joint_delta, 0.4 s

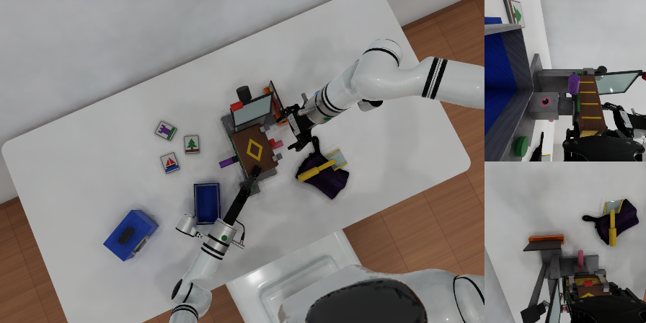R joints 75 69 -155 -72 -62 -57 -47, 381 -98 196, 2 34 -94, -100 6 0, 61. L joints -18 -115 156 29 155 -68 79, 335 5 126, 58 -82 -2, 1 -1 100, 40. Camera 275 76 1087, 10 -6 -99, -44 -90 1

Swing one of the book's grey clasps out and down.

R500500500500500500500501 L490493498473500487489484
